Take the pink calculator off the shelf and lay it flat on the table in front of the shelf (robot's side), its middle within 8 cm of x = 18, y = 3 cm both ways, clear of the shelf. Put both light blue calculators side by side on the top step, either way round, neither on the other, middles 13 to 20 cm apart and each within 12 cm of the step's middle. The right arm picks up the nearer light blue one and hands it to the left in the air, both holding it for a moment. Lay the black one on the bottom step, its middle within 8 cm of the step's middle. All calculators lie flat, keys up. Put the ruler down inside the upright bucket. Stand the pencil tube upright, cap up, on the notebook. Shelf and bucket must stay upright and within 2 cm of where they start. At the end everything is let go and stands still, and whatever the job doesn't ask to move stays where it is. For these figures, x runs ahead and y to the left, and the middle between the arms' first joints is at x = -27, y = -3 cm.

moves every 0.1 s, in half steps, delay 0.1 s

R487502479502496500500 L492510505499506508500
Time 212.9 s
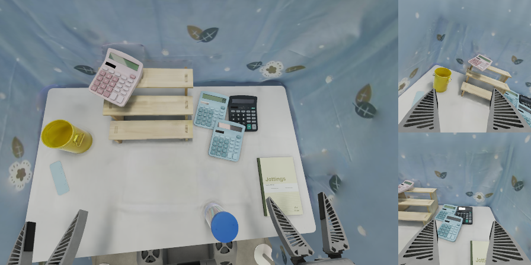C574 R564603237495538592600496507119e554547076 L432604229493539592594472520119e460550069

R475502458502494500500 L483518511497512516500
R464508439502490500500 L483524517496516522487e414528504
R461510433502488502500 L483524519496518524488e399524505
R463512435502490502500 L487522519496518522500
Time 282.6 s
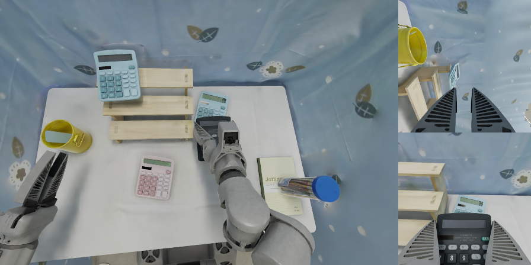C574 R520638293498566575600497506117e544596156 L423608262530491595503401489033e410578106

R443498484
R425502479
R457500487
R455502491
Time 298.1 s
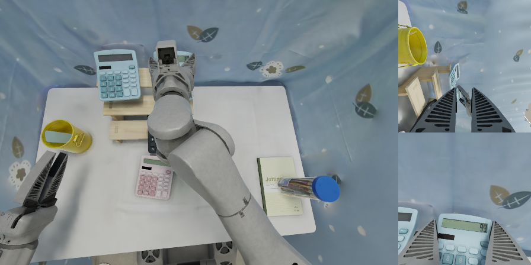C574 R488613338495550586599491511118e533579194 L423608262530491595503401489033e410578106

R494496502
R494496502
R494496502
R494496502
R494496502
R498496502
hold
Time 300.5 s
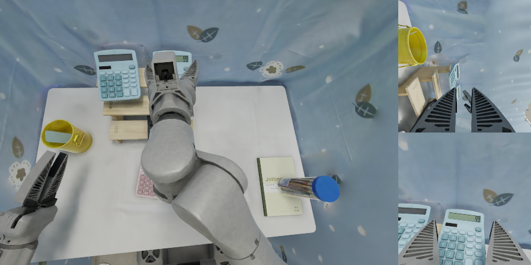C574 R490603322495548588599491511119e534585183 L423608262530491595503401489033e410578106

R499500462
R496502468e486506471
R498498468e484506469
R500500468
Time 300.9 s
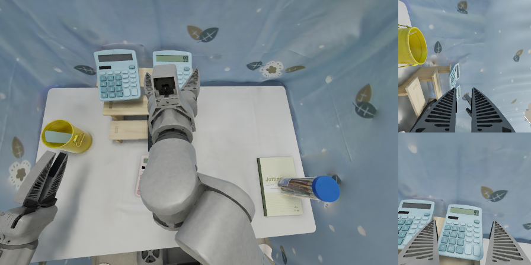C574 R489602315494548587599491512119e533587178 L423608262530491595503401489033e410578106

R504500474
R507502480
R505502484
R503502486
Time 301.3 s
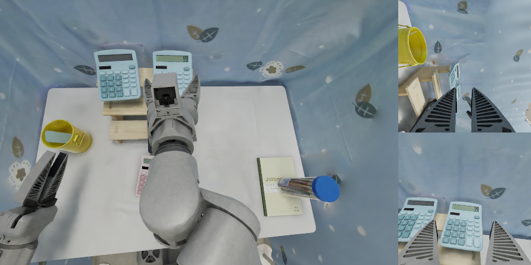C574 R490601311494549587599492511119e532588174 L423608262530491595503401489033e410578106

R501500486
R501500486
R501500488
R503502488e489500483
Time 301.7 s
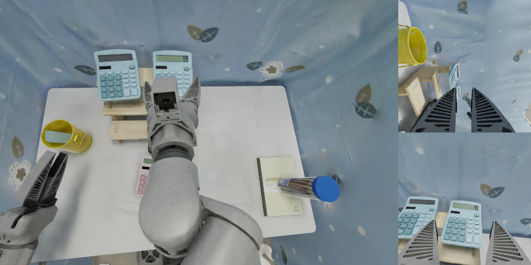C574 R490601309494549587599492511119e532588173 L423608262530491595503401489033e410578106

R503502492e489498485
R496504494
R500504498
R502504498
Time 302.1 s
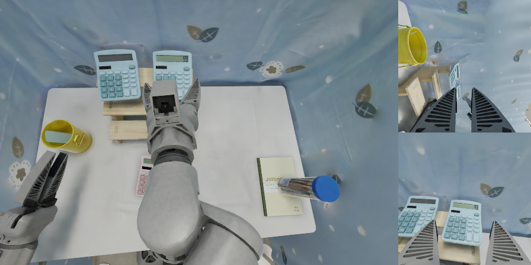C574 R490601308494549587599491512119e530588171 L423608262530491595503401489033e410578106

R502504498
hold
hold
hold
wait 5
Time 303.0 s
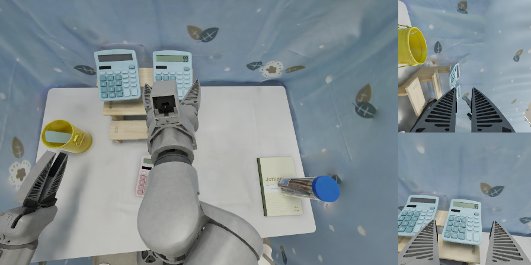C574 R490601308494549587599491512119e530588171 L423608262530491595503401489033e410578106

hold
hold
hold
hold
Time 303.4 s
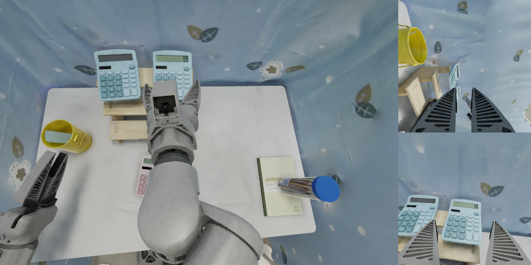C574 R490601308494549587599491512119e530588171 L423608262530491595503401489033e410578106

hold
hold
hold
hold
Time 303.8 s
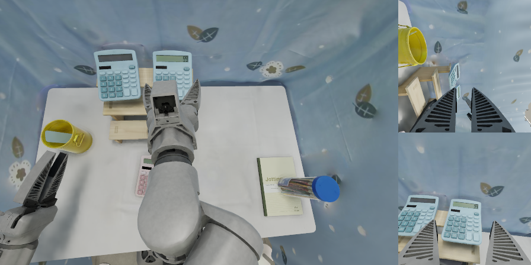C574 R490601308494549587599491512119e530588171 L423608262530491595503401489033e410578106

done
